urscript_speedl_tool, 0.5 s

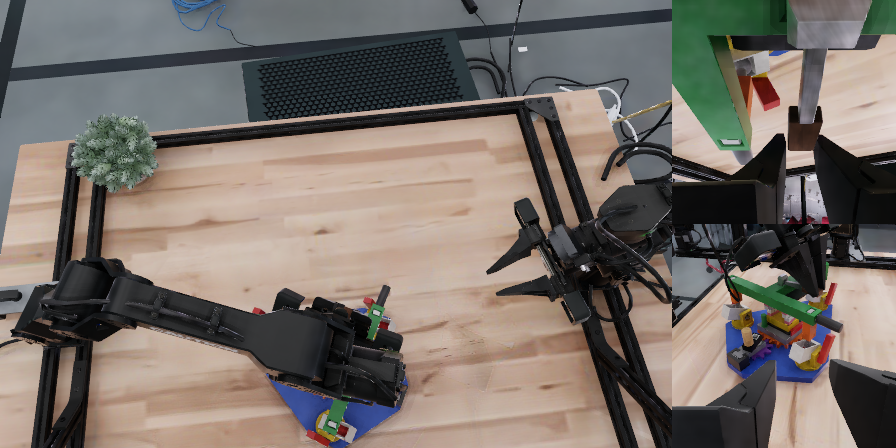R 221 697 226, -90 33 -29, -30 0 95, 29. L 5 750 197, 23 79 56, -92 0 39, 13. Camera 884, -1 91 41, 100 2 0

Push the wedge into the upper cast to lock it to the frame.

speedl(in_tool([0.000, 0.000, 0.000, 0.00, 0.00, 0.00]), a=5) # right
rq_move(163) # right
speedl(in_tool([0.012, -0.001, -0.010, 0.00, 0.00, -0.01]), a=5) # left
rq_move(255) # left
